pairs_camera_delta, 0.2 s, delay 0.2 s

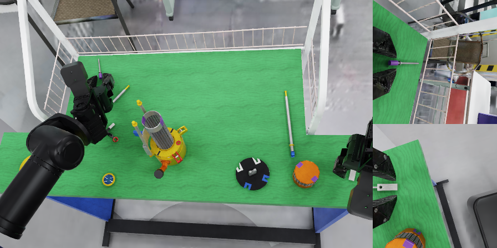R 374 117 809, 19 40 90, -92 -25 31, 27. L -249 -135 1038, -10 -54 84, 96 -27 -6, 21. Camera 874, -16 -39 -91

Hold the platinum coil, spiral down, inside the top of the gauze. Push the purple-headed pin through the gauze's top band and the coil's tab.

R: position x=+0 y=+2 z=+0 rotation rx=-0.2 ry=+0.1 rz=+0.0 grip=-27 | L: position x=+0 y=+0 z=+0 rotation rx=+0.4 ry=+0.1 rz=-0.1 grip=-21
